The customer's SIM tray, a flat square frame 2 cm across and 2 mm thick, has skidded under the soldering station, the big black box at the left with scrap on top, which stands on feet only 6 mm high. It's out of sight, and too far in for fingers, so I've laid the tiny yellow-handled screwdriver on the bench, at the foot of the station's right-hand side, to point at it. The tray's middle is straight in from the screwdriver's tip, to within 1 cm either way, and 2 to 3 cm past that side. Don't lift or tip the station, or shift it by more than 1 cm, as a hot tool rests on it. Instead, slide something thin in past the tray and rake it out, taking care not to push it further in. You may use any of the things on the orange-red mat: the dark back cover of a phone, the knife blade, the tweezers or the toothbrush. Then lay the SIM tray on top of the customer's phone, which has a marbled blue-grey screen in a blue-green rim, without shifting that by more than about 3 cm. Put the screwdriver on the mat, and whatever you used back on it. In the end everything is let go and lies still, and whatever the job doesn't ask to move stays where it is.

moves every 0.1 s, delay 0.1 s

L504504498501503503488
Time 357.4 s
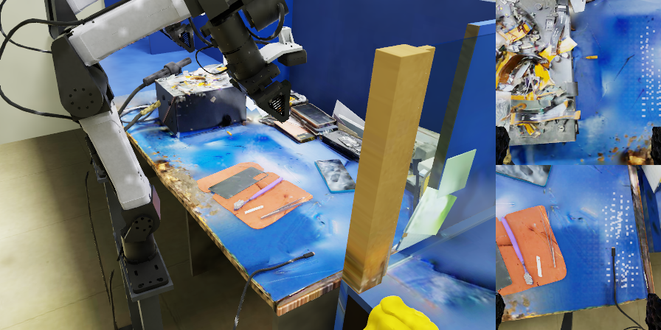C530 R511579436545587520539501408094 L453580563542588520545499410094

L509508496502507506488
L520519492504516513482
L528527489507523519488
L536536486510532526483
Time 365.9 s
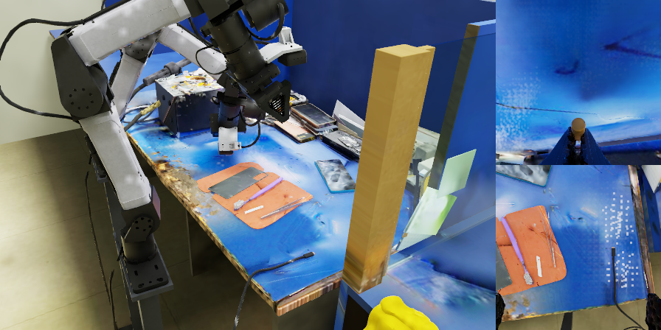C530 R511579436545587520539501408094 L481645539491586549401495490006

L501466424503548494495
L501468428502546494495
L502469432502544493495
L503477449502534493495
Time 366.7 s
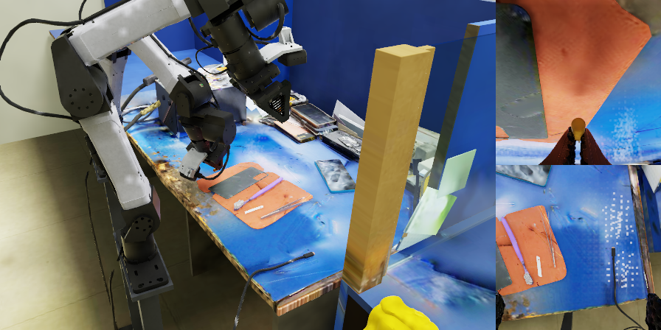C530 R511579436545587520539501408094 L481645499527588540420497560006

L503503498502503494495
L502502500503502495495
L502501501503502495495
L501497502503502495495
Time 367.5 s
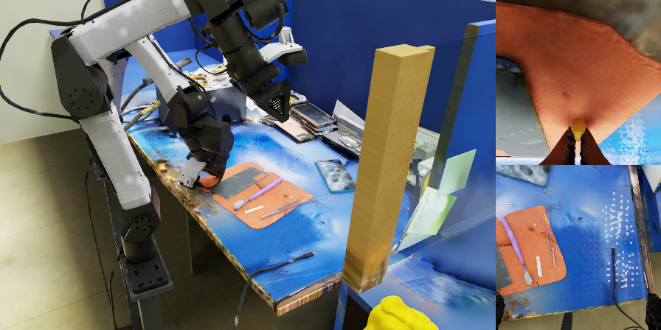C530 R511579436545587520539501408094 L481651499531586540422498563006

L499496501501501497495
L499496501
L499496501
L499496501
L499496501
L499496501
L499496501
L499496501
L499496501
L499496501
L499496501501501497514
L499495501501501497509
L499493501501501497519
L503489499500500496511
L504479496499500496527
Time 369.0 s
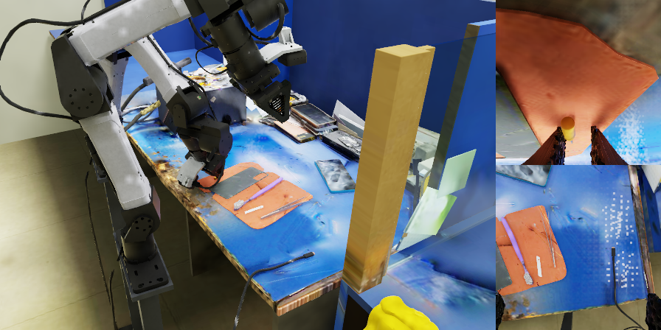C530 R511579436545587520539501408094 L480651500529586542423495563022

L507468493497501495521
L511463481494502496539
L514460469491503496528
L509466463491504501534
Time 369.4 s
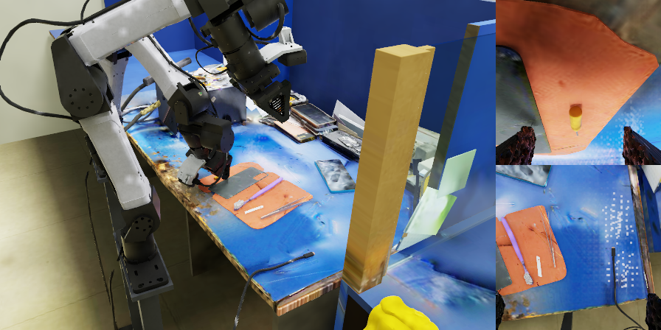C530 R511579436545587520539501408094 L482647497530587539423498563066

L499479461492505507521
L492495463494505510511
L489503468496504510500
L488505480498503507500
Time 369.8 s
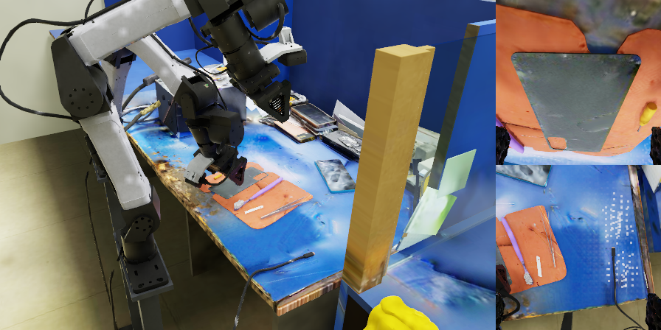C530 R511579436545587520539501408094 L487646484528592527426503567093

L490505487500501504500
L492500494
L495498496
L496498497
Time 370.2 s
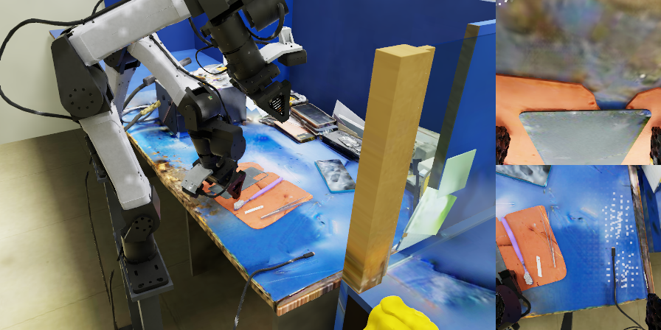C530 R511579436545587520539501408094 L485651481523594525427499568093

L496500497
L496501497
L495502498
L495502498
L495502498
L495502498
L495502498
L495502498
L495502498
L495502498
L495502498
L495502498
L495502498
L495502498
L495502498
L495502498
L495502498501500499479
L495502498501500499479
L494500499502500499488
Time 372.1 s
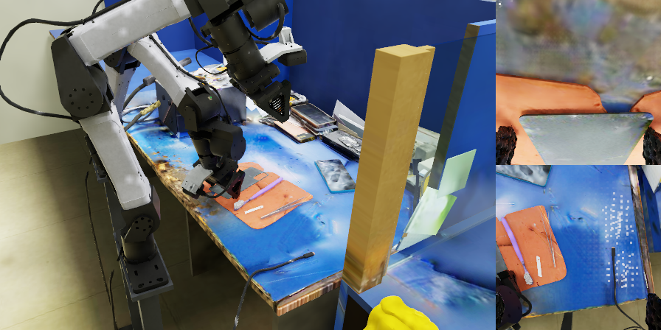C530 R511579436545587520539501408094 L486651480524594525427501568079

L492500498
L492500500
L492500500
L492500501502500500487
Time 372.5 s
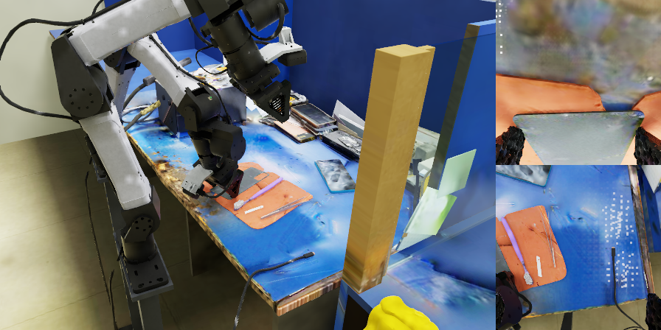C530 R511579436545587520539501408094 L486651480524594525427501568074

L492500501502500500487
L492499500502500500488
L492499500502500500488
L492490501502500499488
L493481500
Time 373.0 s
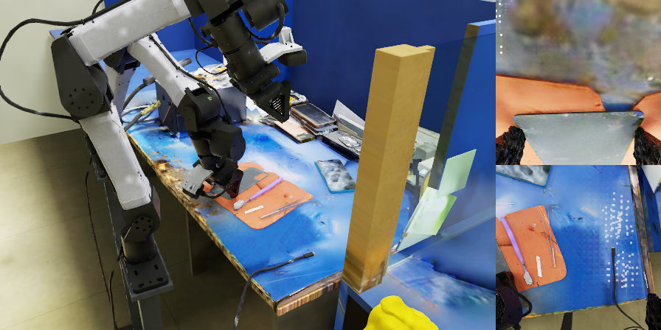C530 R511579436545587520539501408094 L486651480524594525427501568073

L492464503503498498490
L491447506504497497490
L484438521504490497490
L479434536503484496490
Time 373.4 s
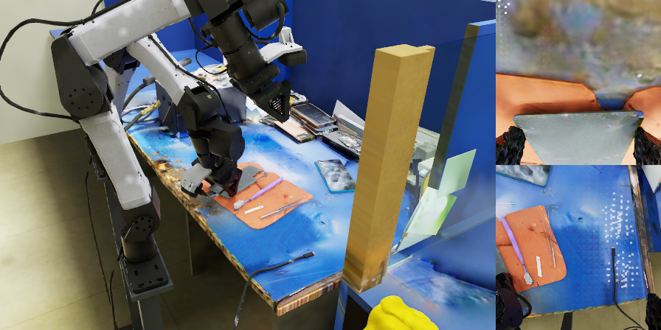C530 R511579436545587520539501408094 L485649480522594526426499567073

L469444557503473496490
L462457572504464496490
L455478584505456499490
L454490585506452499490
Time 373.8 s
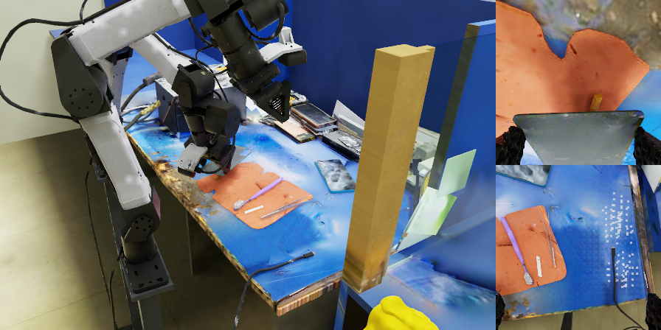C530 R511579436545587520539501408094 L478640493516594530412500548073

L463496575505457498490
L473498565503463496490
L489498548501474495490
L502500536499483493490
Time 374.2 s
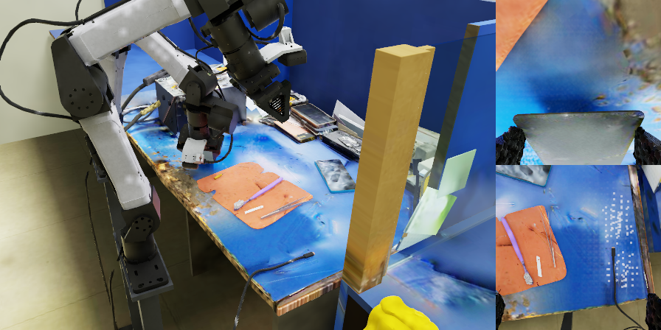C530 R511579436545587520539501408094 L466646517496592538401493507073

L513498523498491492490
L515498517498496493490
L515497514499499495490
L513498513499500497490
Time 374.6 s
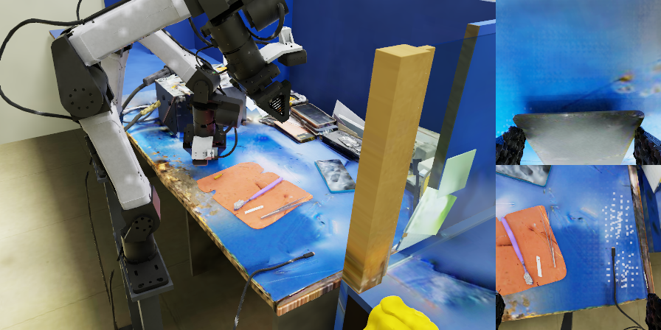C530 R511579436545587520539501408094 L469649524496594535400497494073

L510495510
L509492508
L507490506
L506489505
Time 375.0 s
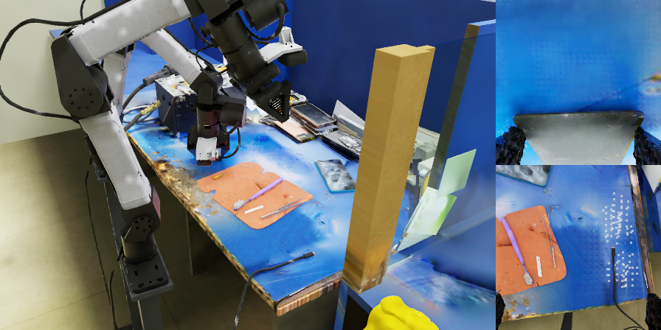C530 R511579436545587520539501408094 L471651527496594533400498494073

L506489505
L505489504
L505489504
L505489504
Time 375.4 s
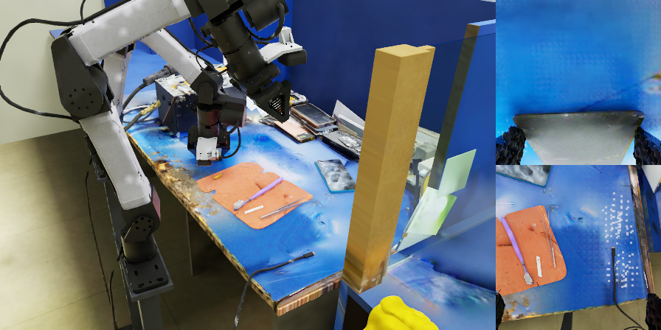C530 R511579436545587520539501408094 L471651527496594533400498494073

L505490503
L503491502
L501492502
L499494502
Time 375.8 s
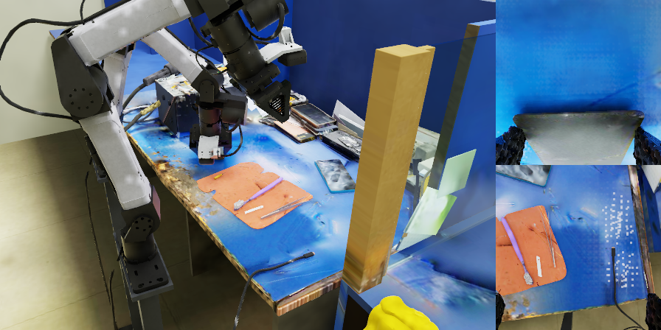C530 R511579436545587520539501408094 L473650527497594533400499495073

L499494502
L498494502
L498495502
L498495502
L498495502
L499496501
L499497501
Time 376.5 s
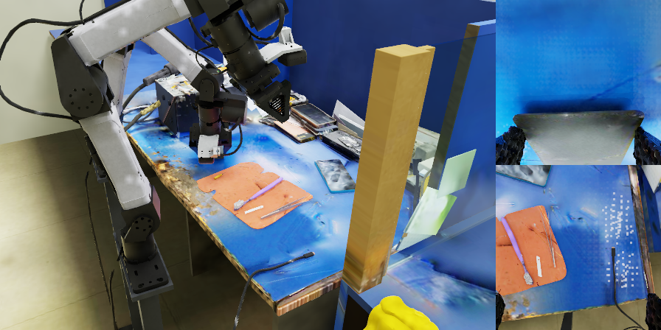C530 R511579436545587520539501408094 L472649528498594534400499495073

hold
hold
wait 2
L500502502498499500490
L501503505496497500490
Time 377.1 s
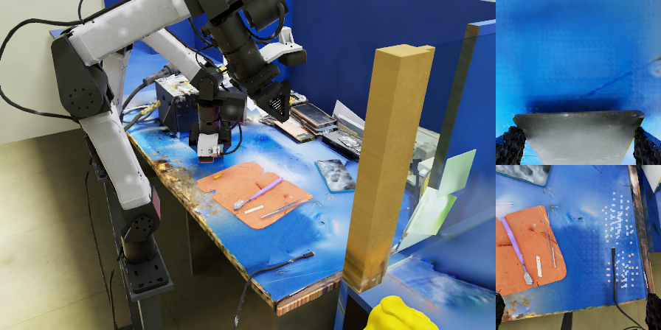C530 R511579436545587520539501408094 L472649528498594534400500495073

L501504512494494500490
L501506515492492499490
L501506518492492499490
L501506519493492498490
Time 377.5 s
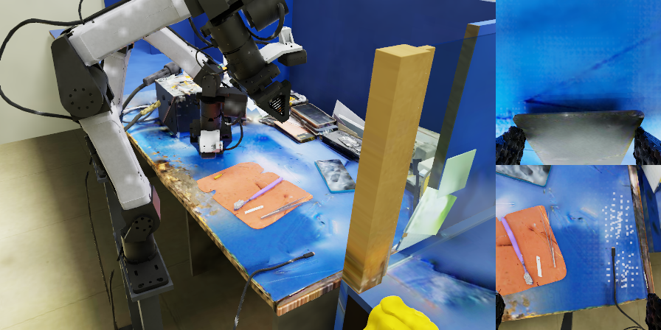C530 R511579436545587520539501408094 L472649534495595531401499487073

L499505524496491499490
L496505530498490500490
L497505528497493500490
L498505526497496499490
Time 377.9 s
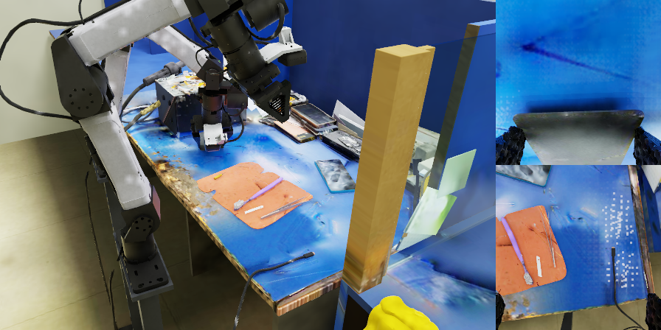C530 R511579436545587520539501408094 L471649543492596527403499475073

L501505522497500499490
L502505521497503499490
L504505515497507499490
L507505512498511499490
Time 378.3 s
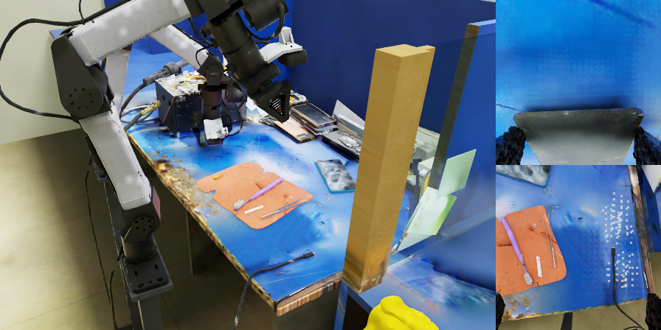C530 R511579436545587520539501408094 L469650549492597523404498472073

L510505508498515499490
L512504507499518498490
L515504507499522498490
L518504507499526497490
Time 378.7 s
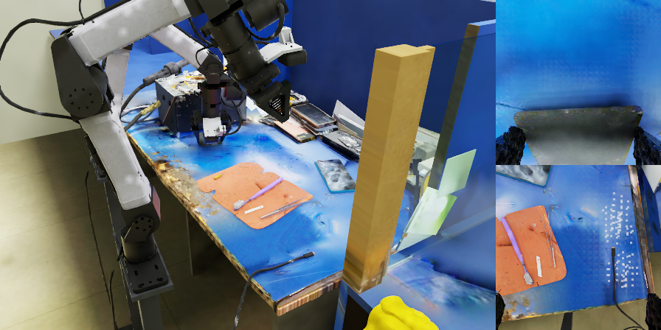C530 R511579436545587520539501408094 L469650551492598519403496478073

L521504506499528496490
L522504504497527496495
L526504499496522496500
L530504495494518496500
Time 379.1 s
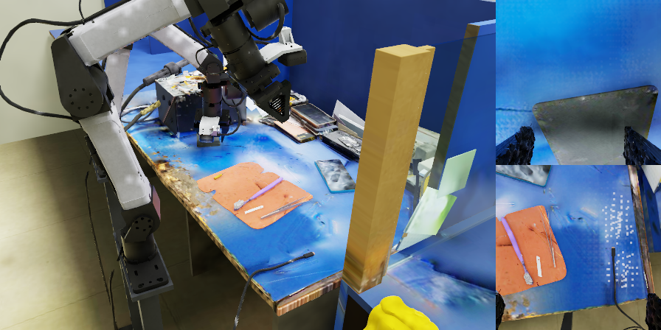C530 R511579436545587520539501408094 L471650553496598519400495502060

L500500500500500500500
L500500500500500500500
L495504498
L498503498
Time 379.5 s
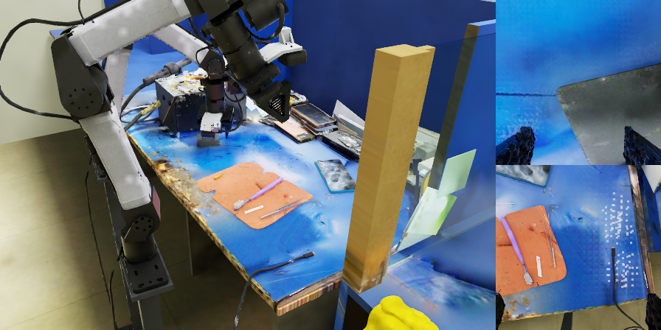C530 R511579436545587520539501408094 L475648553499598520400498509060

L498503498
L497503498501498500510
L496503497503497500510
L493504495509493500515
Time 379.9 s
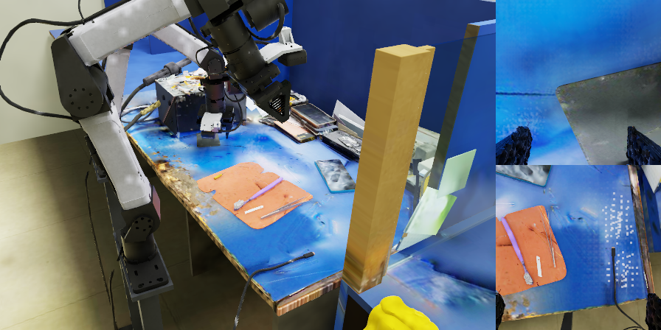C530 R511579436545587520539501408094 L475648554499598520400498508067

L489505493513489500510
L488506491517487500515
L489505492520485499510
L489504494521484498510
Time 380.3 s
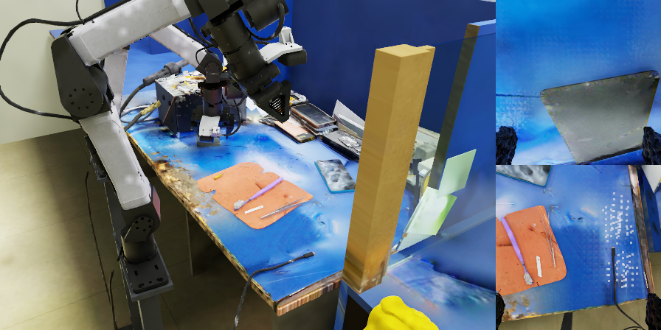C530 R511579436545587520539501408094 L471647552495594534400496499088

L488504496521484498506
L487505498517486499500
L486507499514488500500
L487509499509491502500
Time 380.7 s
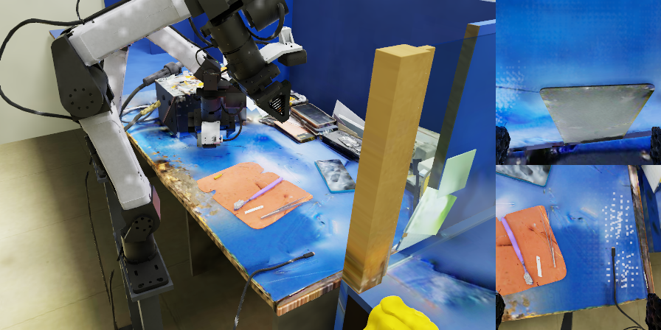C530 R511579436545587520539501408094 L471646551495588548401501488093

L488511498506495503500
L490513497503497504500
L491514497502498504500
L491514496501499505500
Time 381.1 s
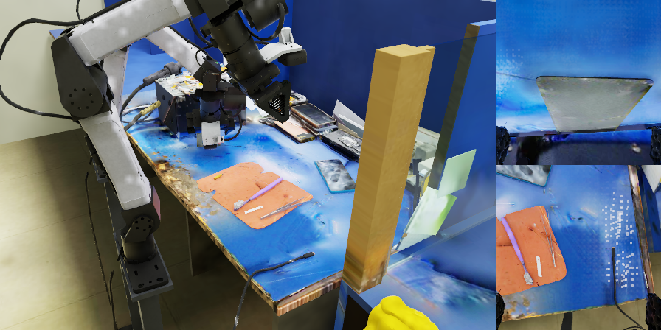C530 R511579436545587520539501408094 L470645552494585552402504482093

L491514496501500505500
L493513496501500505500
L495509498500500503500
L499504499
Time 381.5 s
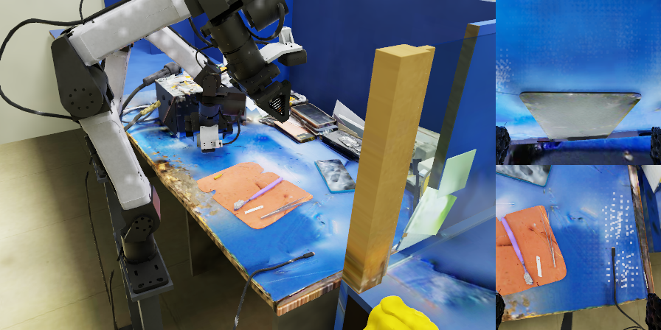C530 R511579436545587520539501408094 L468648551490584553402500482093

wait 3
L501500500498500499500
L501500500496500499500
L501501500492501498500
L501501498487502497500
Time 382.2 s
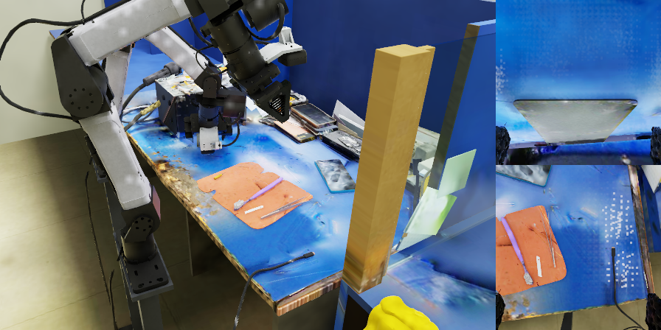C530 R511579436545587520539501408094 L467648551489584553402499482093

L502500498483502496500
L506497498480503493500
L510495496479503491500
L511496495479504491500
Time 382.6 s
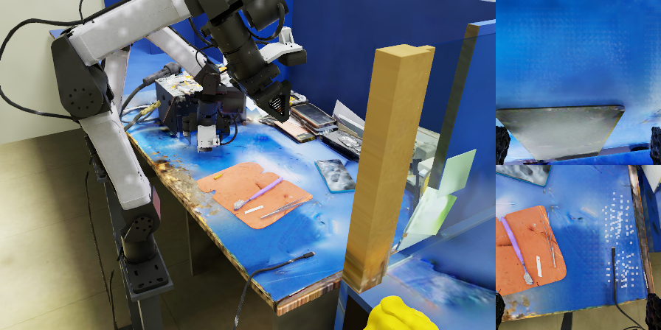C530 R511579436545587520539501408094 L465650551488590541402495481093

L512497494482504491500
L512499494485505492500
L512502494489504493500
L512504494491504493500
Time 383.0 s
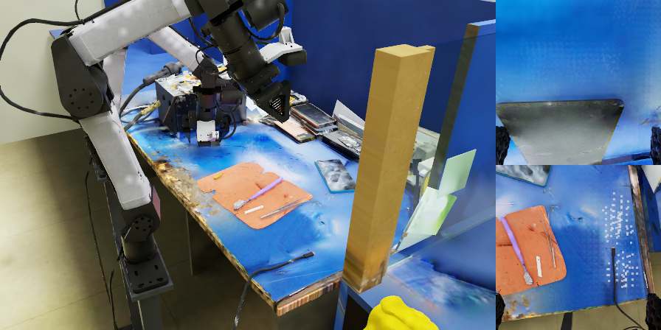C530 R511579436545587520539501408094 L465650552490595530402495482093

L511507494493503493500
L511509494493503493500
L511510493493503493500
L511510493493503494500
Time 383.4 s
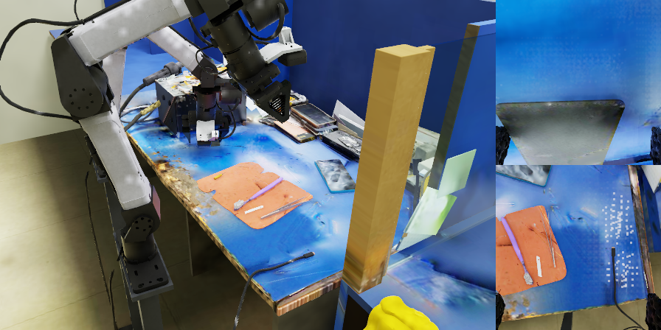C530 R511579436545587520539501408094 L465651552491595529402496483093

L511510493493503494500
L510510493493503495500
L510510493493503495500
L509510493493503495500
L509510493493503495500
L509510493493503495500
L509510493493503496500
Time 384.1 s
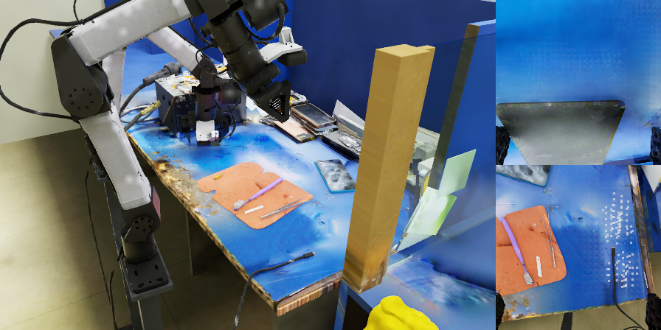C530 R511579436545587520539501408094 L465651552492595529402497483093

L509508494493502496500
L509508494493502496500
L509508494494502496500
L507507494494502497500
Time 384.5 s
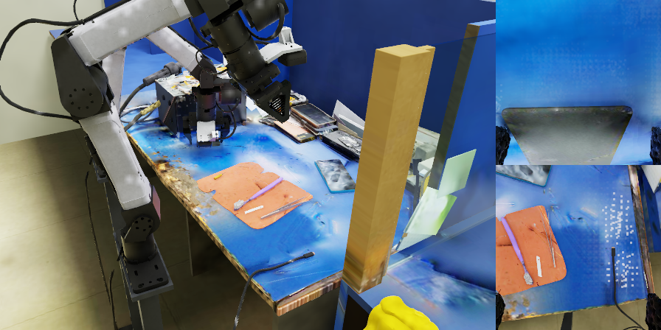C530 R511579436545587520539501408094 L467651551494596528401499484093

L505507495494502498500
L503506495495502499500
L501506495496501500500
L500506496497501500500
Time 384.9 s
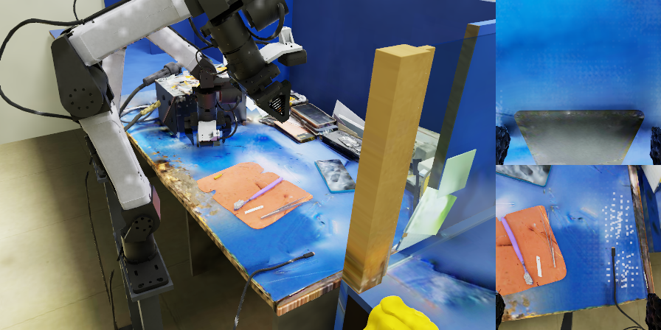C530 R511579436545587520539501408094 L468652551497596526401501484093

L500506496497501500500
L500506496497501500500
L500506496497501500500
L500506495497501501500
L500506495497501501500
L500506496497500500500
L500506496497500500500
L500506495497500500500
L500506495497500500478
L500506496497500500478
L500505496497500501476
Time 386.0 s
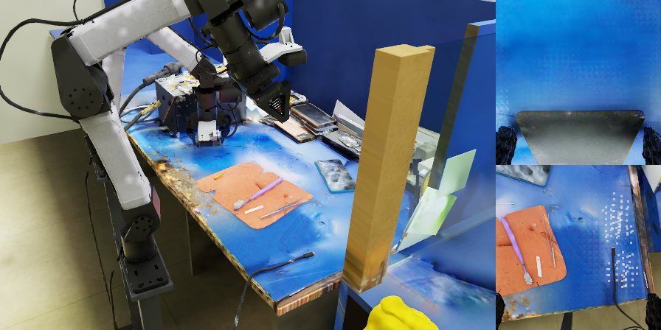C530 R511579436545587520539501408094 L468652551497597526401501485079

L500505496498500501487
L500505496498500500488
L499505497498500500488
L499505497498500501488
L499505497
L499505497
L499505497
L499505497
L499505497
L500505497
L499505496
L499505497
L499505497
L499505497
L500504497
L499505497
L500504497497499500490
L500503497496499501490
L500501497495499501490
L501499498494498501490
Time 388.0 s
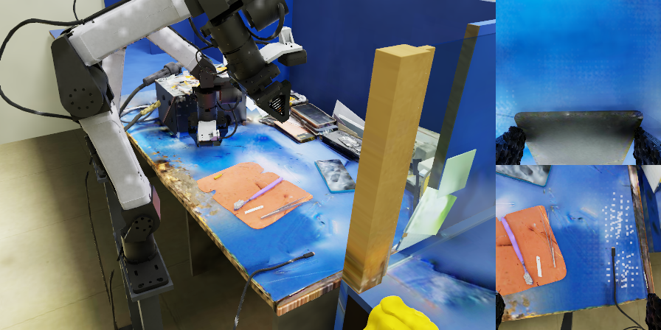C530 R511579436545587520539501408094 L468652551497597525401501486073

L500498500493498501490
L500498501494498501490
L498498502495498501490
L498498502497498501490
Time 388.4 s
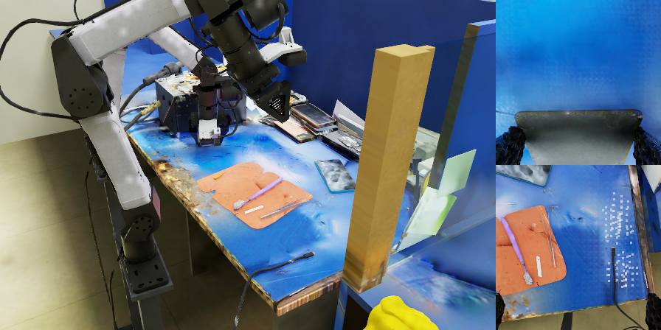C530 R511579436545587520539501408094 L468652551498598521401501484073

L498498502498498501490
L498498502
L498498502
L498498502
L498498502
L498498502
L498498502
L498498502
L498498502
L498498502
L498498502
L498498502
L498498502
L498498502
